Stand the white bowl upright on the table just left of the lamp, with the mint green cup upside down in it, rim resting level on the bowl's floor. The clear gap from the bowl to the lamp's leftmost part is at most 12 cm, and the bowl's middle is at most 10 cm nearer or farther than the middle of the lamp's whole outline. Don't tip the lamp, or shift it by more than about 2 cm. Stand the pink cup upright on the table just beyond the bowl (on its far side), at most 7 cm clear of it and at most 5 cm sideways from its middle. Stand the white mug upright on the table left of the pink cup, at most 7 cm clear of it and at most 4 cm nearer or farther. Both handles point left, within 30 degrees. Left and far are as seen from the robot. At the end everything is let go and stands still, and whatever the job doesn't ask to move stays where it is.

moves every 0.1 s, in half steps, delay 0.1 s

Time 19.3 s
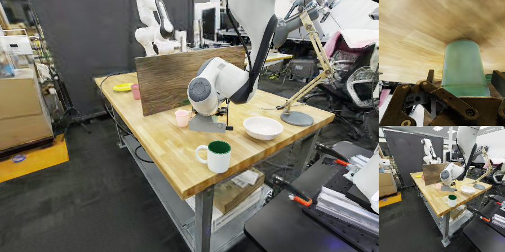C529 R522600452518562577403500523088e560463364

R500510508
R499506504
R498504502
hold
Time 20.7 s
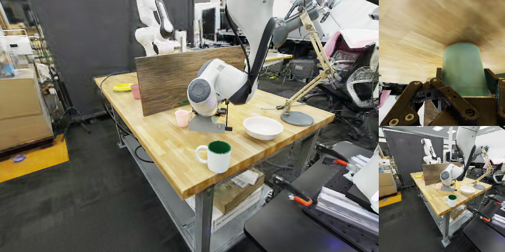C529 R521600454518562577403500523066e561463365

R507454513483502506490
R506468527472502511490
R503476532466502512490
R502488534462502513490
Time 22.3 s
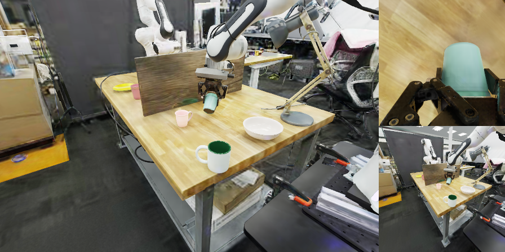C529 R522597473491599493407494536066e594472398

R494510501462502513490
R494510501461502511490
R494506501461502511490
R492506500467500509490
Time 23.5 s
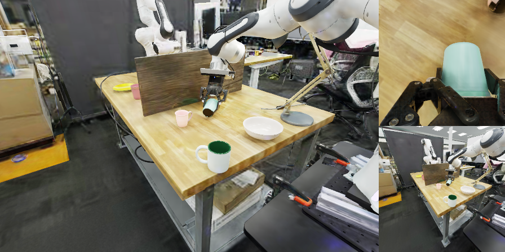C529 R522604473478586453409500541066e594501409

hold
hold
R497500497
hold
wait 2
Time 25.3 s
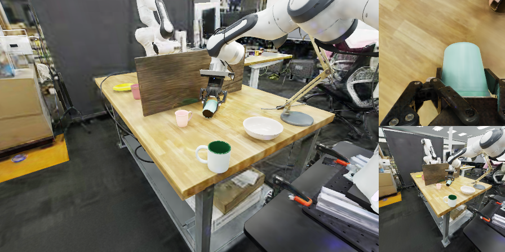C529 R522605473479586453409500540066e593502409

R500500500500500500521
R500502500507500496521
R500502500515500493515
R500502498526500488505
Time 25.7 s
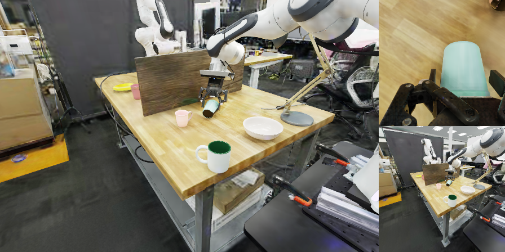C529 R522605473480587456408499540085e593499408

R502502498529500485500
R502504498533500484500
R502506498533500484500
R502504500536500486500
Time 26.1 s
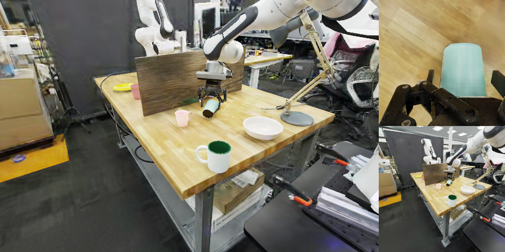C529 R522605474488595472408500540087e593487405

R502504500533500484500
R502502500533502484500
R500504502535502484500
R500502502536500486500
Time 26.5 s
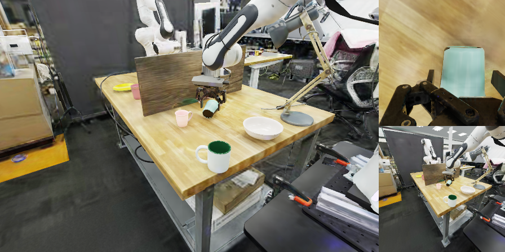C529 R522606474499600499408500540087e587476398

R502502500535500484500
R502502502533500484500
R500502502535500484500
R500502502536500486500
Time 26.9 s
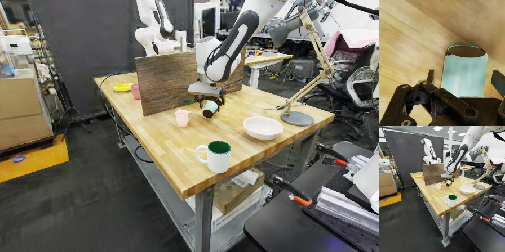C529 R522606474510597523408500540087e577471390

R501500504536500486500
R500498502534500486500
R499498504534500486500
R497502505530500487500
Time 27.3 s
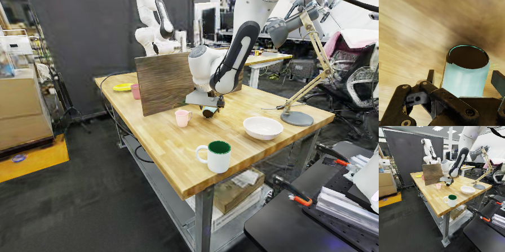C529 R523605474520587545408500540087e567471381

R497504505524500490500
R499502504513500495500
R499498506
R499498504
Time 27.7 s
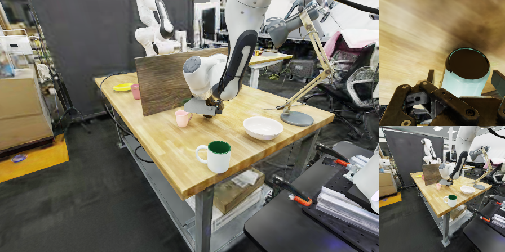C529 R522606474525579556408500540087e559473375

R497498503
R494500501
R496500501
hold
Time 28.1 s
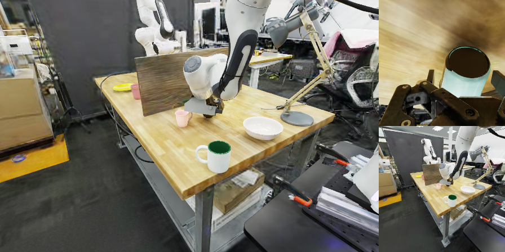C529 R522606474524579556408500540087e560473375

hold
hold
R498500500500500500460
R500500500500500500460
R500500500500500500460
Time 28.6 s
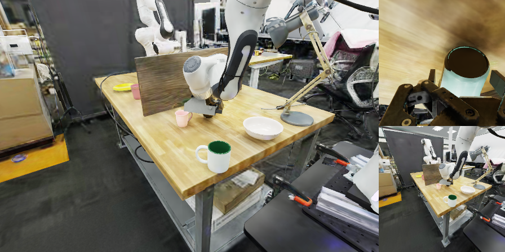C529 R522606474524579556408500540079e559474375

R500500500500500500460
R500482500500500500460
R502464500500500500460
R512444489493498497460
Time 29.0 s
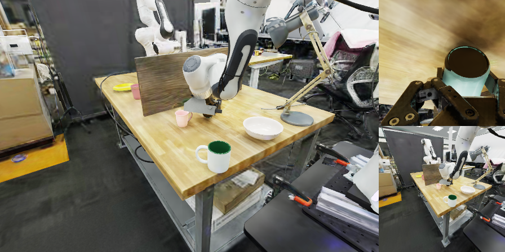C529 R522604475524579557408500540065e560472375

R523440476486496493490
R530448469475494489490
R528454469470492486490
R528460469464490488490
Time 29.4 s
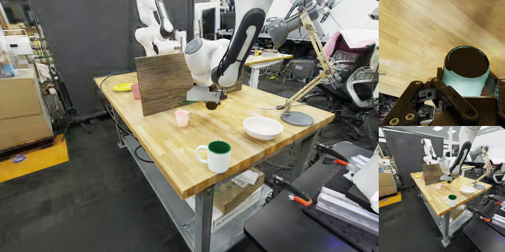C529 R526593471527583549407510535065e567463374

R529458467464488488490
R535462463464488488490
R536466461464488488490
R535476457463488490490
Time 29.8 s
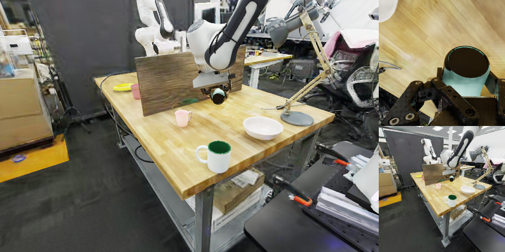C529 R533585464533590530406527523065e576456374

R538478459463488490490
R540482458465486491490
R537484457465486491490
R539490456464488494490
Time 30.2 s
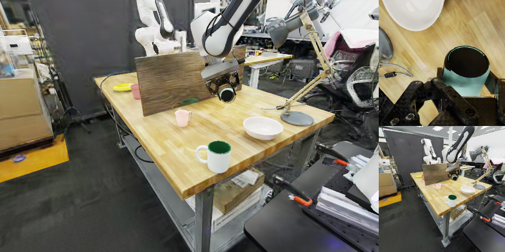C529 R541581456538592510408538505065e581453375

R542492458462488494490
R540496460462488496490
R539498456464488496490
R537500457465488498490
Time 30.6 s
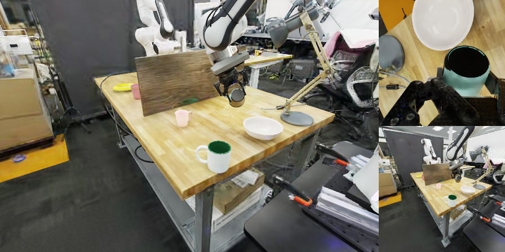C529 R550580447542590489410541486065e584452376

R540500458463488498490
R540502460463488498490
R538502461463490498490
R536506459463490500490
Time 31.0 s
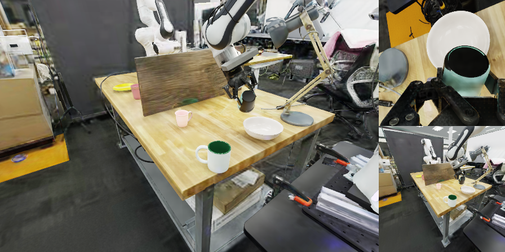C529 R558580439546584472412538470065e586453379

R538506459462490503490
R537510463464490502490
R535512463464490502490
R526516470462492505490
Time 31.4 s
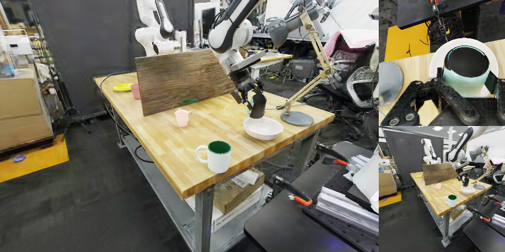C529 R568583429549573452416526452065e587457384

R523518474462494505490
R517518484462494505490
R511520485464494504490
R503520493470496505490
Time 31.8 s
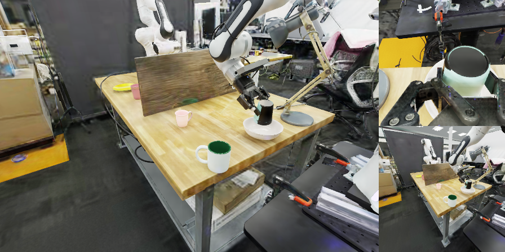C529 R573587424551559437418509443065e587466391

R502520498479498505490
R498516500488498503490
R496514499
R496512501
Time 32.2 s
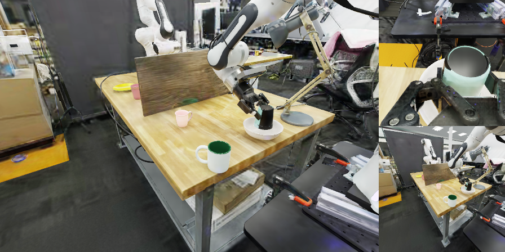C529 R573591423550551431419500441065e586474397

R500512502
R500514502
R500516500
R498516500
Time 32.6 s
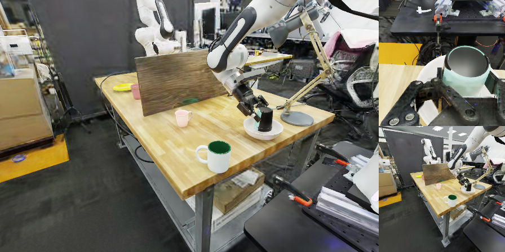C529 R573593423551551431419500441065e585476397

R498514502
R498508502
hold
hold
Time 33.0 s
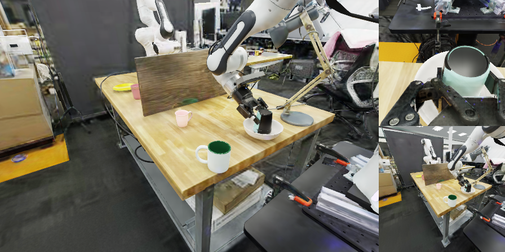C529 R573596423551551431419500441065e585478398

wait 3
R500506500
R500512500
R500510500
R500510500
R498508502
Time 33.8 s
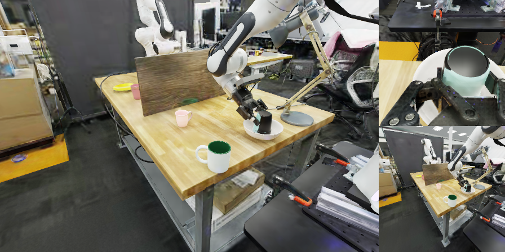C529 R573597423551551431419500441065e585478398

R498512502
R500516502
R500514502
R500512500
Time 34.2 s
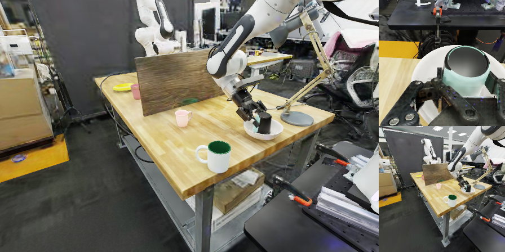C529 R573599423551551431419500441065e584480399

R498512500
R498514500
R500500500
hold
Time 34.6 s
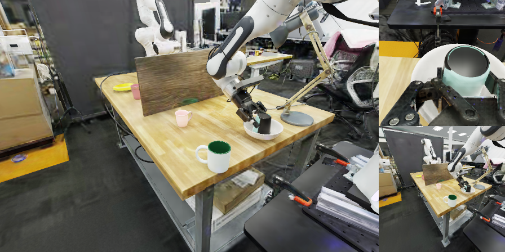C529 R573600423551551431420500441065e584481399

hold
hold
hold
R500500500500500500523
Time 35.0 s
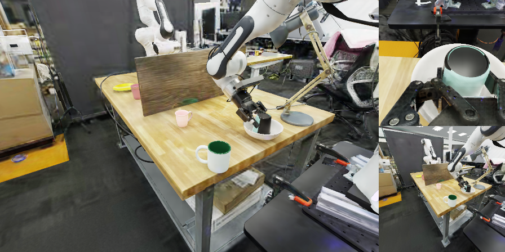C529 R573600423551551431420500441065e584480399

R500500500500500500523
R492486510500500500523
R486470520500500500516
R476450528498500500507
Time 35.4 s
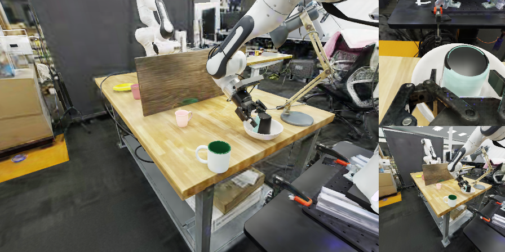C529 R572599425551551431420500441084e584480399

R472444529
R460456505502500502500
R450468481505500503500
R447480455512500508500
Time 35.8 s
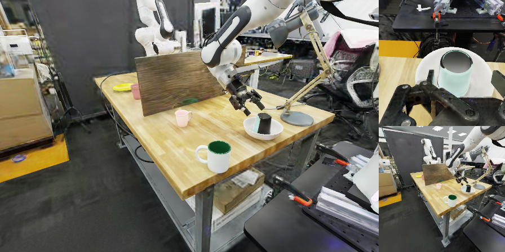C529 R566589428550553431419499441087e583478397

R452486449517500512500
R459492446518500514500
R460496443517500512500
R457502444517502512500
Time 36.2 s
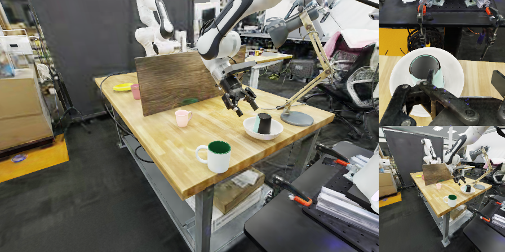C529 R556586420546563437420500440087e583467390

R458502442518502514500
R460498443518500514500
R460500443518500514500
R458504442517500512500
